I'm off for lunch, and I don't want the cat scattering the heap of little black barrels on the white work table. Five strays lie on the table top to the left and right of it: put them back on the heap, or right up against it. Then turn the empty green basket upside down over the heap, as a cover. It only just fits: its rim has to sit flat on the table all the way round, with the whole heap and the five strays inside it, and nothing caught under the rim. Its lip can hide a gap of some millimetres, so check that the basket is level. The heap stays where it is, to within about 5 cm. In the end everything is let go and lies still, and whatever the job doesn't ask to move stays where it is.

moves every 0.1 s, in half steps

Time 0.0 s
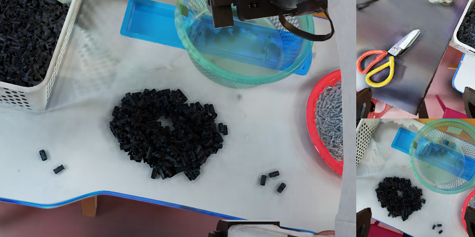C564 R534613345489588546597500525090 L401611313488587548597499525090

R512524484494506501460
R523548470490512500460
R532566456484516501460
R524540464492514500472
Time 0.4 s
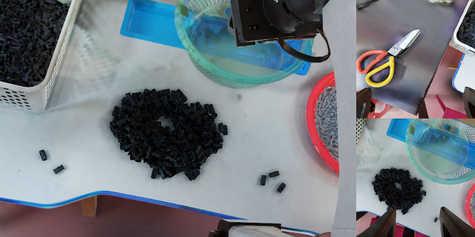C564 R537621341491591539598501520035 L401611313488587548597499525090

R525536469494514501481
R526544467492516500495
R534562456485518501500
R523544468490514500500
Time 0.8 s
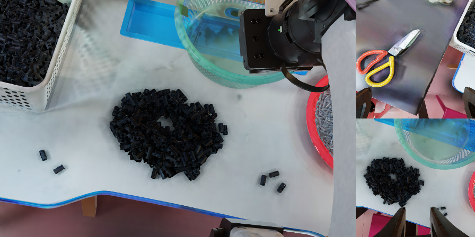C564 R541630335493594534599502512023 L401611313488587548597499525090

R523544468492514500500
R526548467492514500500
R532564456485518501500
R523544468490514500500
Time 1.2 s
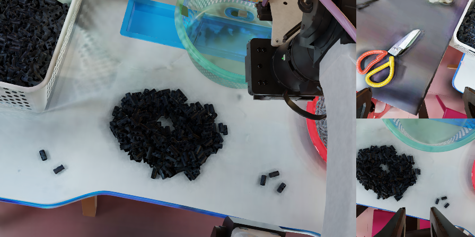C564 R546639329496596528600504504023 L401611313488587548597499525090

R521546470490512500500
R523550468490514498500
R530566457486518499500
R521546468490512500500
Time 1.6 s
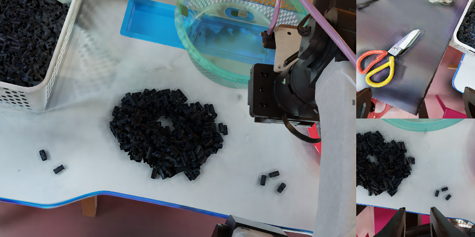C564 R549648324497598521600504496023 L401611313488587548597499525090

R523546470490512500500
R523552470490512498500
R527570461486514499500
R519550469488510499500
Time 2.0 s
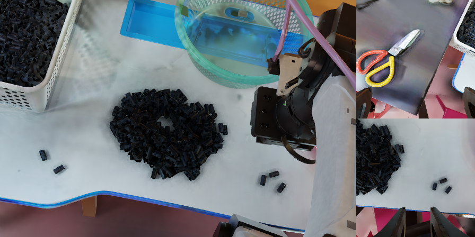C564 R553657319498599515599504487023 L401611313488587548597499525090

R520548474490510498500
R522556474488510497500
R522570466484512501500
R516556471485510501500
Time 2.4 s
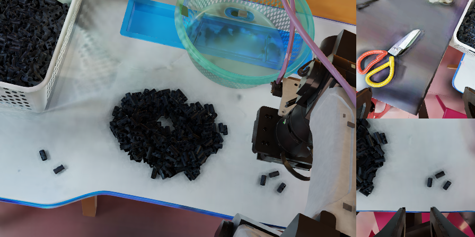C564 R556667315499600508598503480023 L401611313488587548597499525090

R512546480490508500500
R511540488492506498500
R509540486490508500500
R507536485490508500500
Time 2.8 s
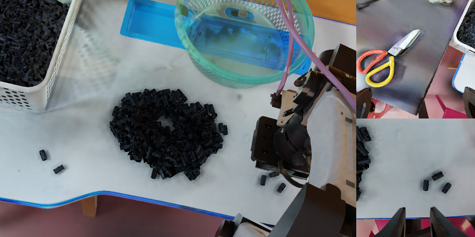C564 R558673313499600505597502477023 L401611313488587548597499525090

R505530487492508500500
R503524486492506500500
R503522486492506500500
R503520486492506500500
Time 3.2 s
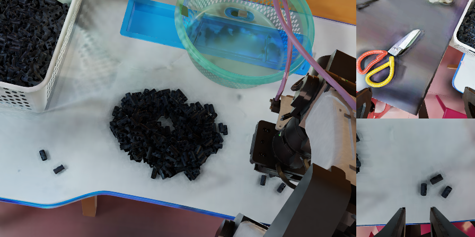C564 R558677313500600504597501475023 L401611313488587548597499525090

R501520484492508500500
R501520484492508500500
R499514484492506500500
R499510485493506503500
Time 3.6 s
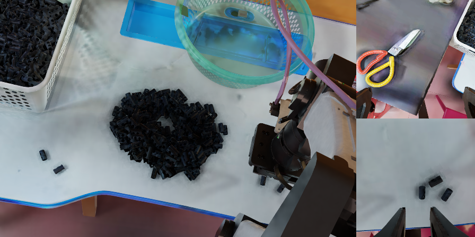C564 R559679313501600502596500474023 L401611313488587548597499525090

R497506485493504503500
R497504485493504503500
R495504485493502503500
R495504485493502503500
R494504482493502503500
R494504482493502503500
R494504482493502503500
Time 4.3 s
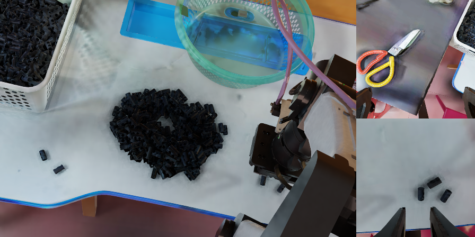C564 R559679313501600503596500473023 L401611313488587548597499525090

R495502485493502503500
R495502485493502503500
R495502485493502503500
R495502485493502503500
R499516484493506503500
R501528484493508503500
R503534486496510501500
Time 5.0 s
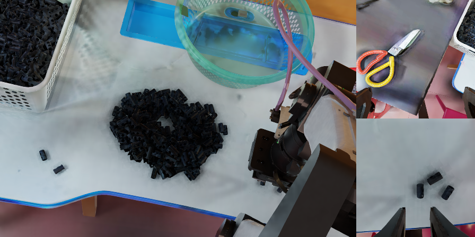C564 R559682310499600499596500470023 L401611313488587548597499525090

R505526497500508500500
R507520506502504498500
R506518509
R505518507
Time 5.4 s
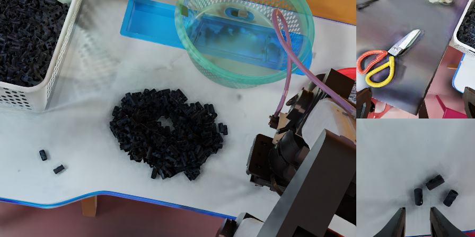C564 R559686310499600499595500468023 L401611313488587548597499525090

R503518505
R503518505
R503518505
R503512505
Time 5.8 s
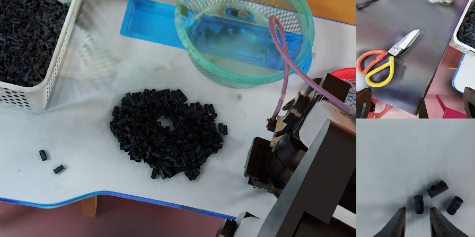C564 R559688310499600499595500468023 L401611313488587548597499525090

R503506505
R503502505
R502502502
hold
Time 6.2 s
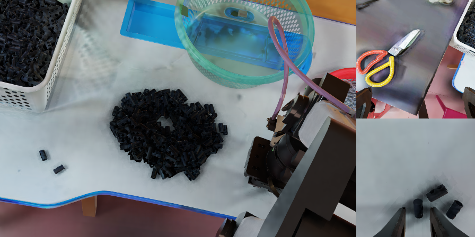C564 R560689310500600499595500468023 L401611313488587548597499525090

hold
hold
R500502500500502500495
R500502500500502500495
R500500500500500500494
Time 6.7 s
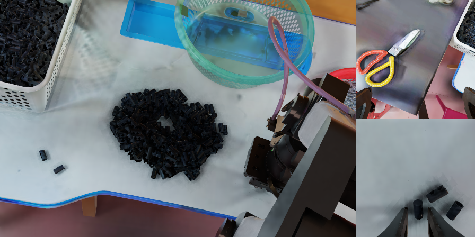C564 R560689310500600500595500468018 L401611313488587548597499525090

R500500500500500500494
R500500500500500500494
R500500500500500500495
R500500500500500500495
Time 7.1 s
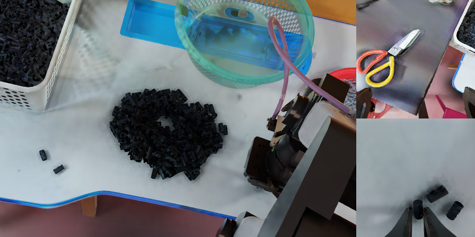C564 R560689310500600500595500468009 L401611313488587548597499525090

R500500500500500500495
R500500500500500500495
R500500500500500500495
R500500500500500500495
R500500500500500500495
R500486500500500500507
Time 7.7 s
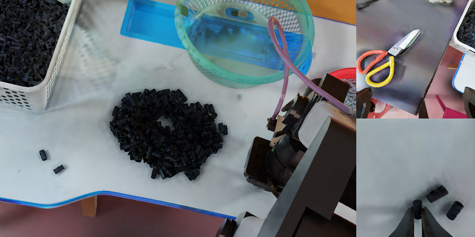C564 R560689310500600500595500468007 L401611313488587548597499525090

R500470500
R476442517504492499500
R453414537511482498500
R434422551513478497500
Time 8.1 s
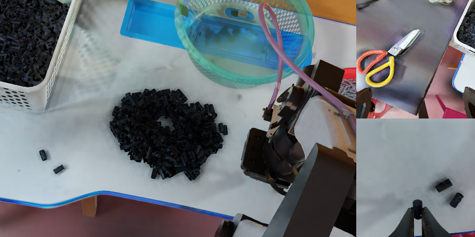C564 R556681314502600503597499474007 L401611313488587548597499525090

R423444547510482500500
R421466536505488503500
R424476541506490501500
R426476552510490500500
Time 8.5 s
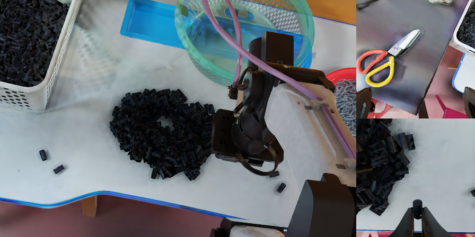C564 R543677320501600506599500487007 L401611313488587548597499525090

R424480557512490501500
R425482562516492501500
R426486568518490500500
R426486570518490500500
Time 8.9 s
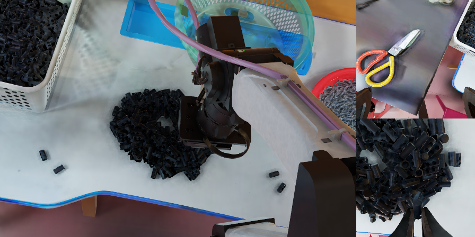C564 R531677325500600508600500496007 L401611313488587548597499525090

R428492570518490500500
R434496568518490500500
R442496561518492500500
R451496555518492500500
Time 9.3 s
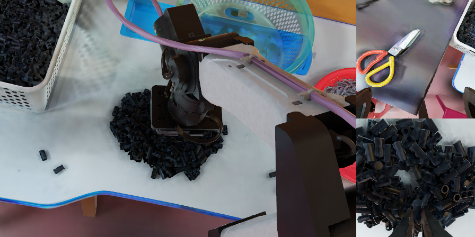C564 R522679332500599512600499503007 L401611313488587548597499525090

R459492550516494501500
R469488540514496501500
R478494534512498503500
R484500525512498503500
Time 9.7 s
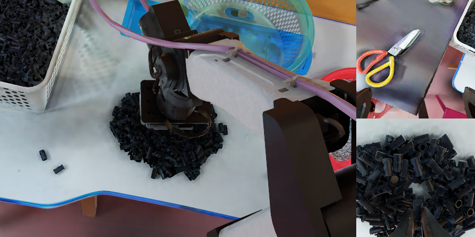C564 R519680335500599515600499505007 L401611313488587548597499525090

R489506522510498502500
R490510516508498502500
R494514511
R494516509
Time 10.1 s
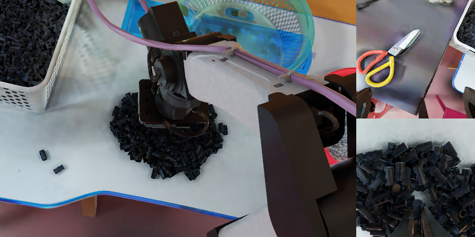C564 R518682336499599517600500504007 L401611313488587548597499525090

R494512509
R494506509
R494500509
R494498507
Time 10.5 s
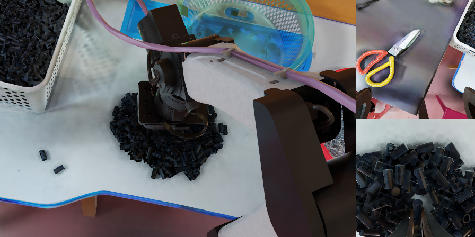C564 R518683336499598517600500504007 L401611313488587548597499525090

R495500505
R495500505
R495500505
R495498505
R495498505
R495498505
R495498505
R495498505
R495498505
R495498503
R497498503
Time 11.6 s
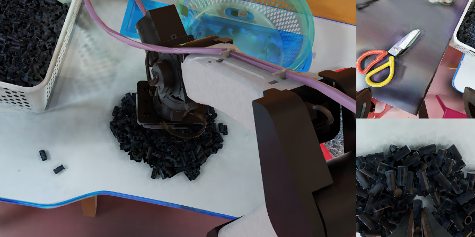C564 R517683337499598518600500505007 L401611313488587548597499525090

hold
hold
hold
R500500502500500498514 L500500500500500500460
R500500502500500500512 L500500500500500500460
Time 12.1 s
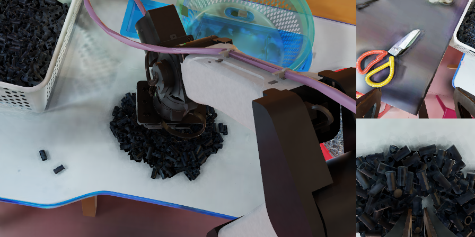C564 R517683337499598518600500505015 L401611313488587548597499525061

R500498502500500500507 L500500500500500500460
R499498504 L500500500500500500478
R499498504 L500500500500500500487
R499498504
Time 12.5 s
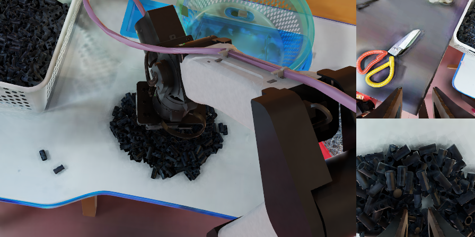C564 R517683337500598518600499505019 L401611313488587548597499525029

R499498504
R499496504
R499496504
R499484504 L524518501496510501500
R499470504 L549536502491518502500
R499458504 L569550500487524503500
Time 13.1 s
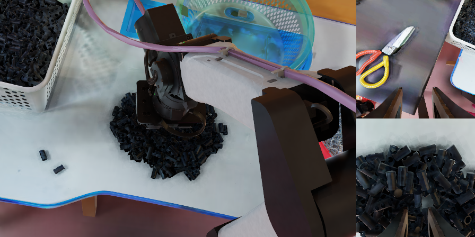C564 R517682337500598518600499505019 L406615313492589545598499518029

R499460504 L548534496491516504500
R521462488500510502500 L542528497494514507500
R545468473496520501500 L547532498494516507500
R561468462493528503500 L562546497490522508500
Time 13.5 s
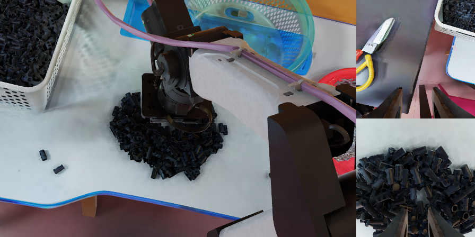C564 R520677337500598519600500501019 L415622313496591540600502505029

R548478465493522503500 L544532497493514505500
R551492454489522502500 L539532498494512507500
R556500447487522503500 L545536501494514507500
R568500441487528505500 L562550499490522508500
